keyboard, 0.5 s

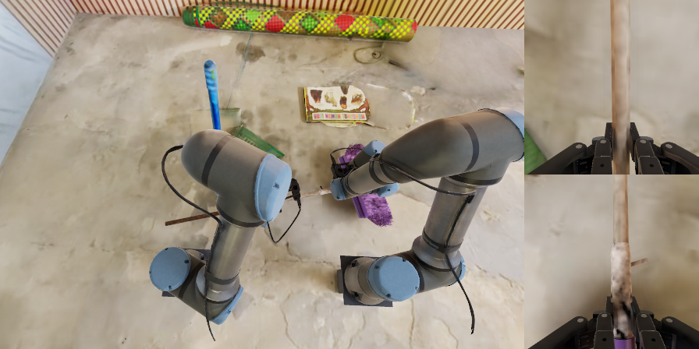R 327 1102 410, -29 95 -14, -20 8 98, 20. L 57 1112 356, 2 100 8, 20 7 -98, 20. Camera 1183, 0 92 40, 100 0 0

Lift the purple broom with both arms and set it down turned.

R> d23 r4 w15 q3 x20 L> d26 r4 w3 q3 x20
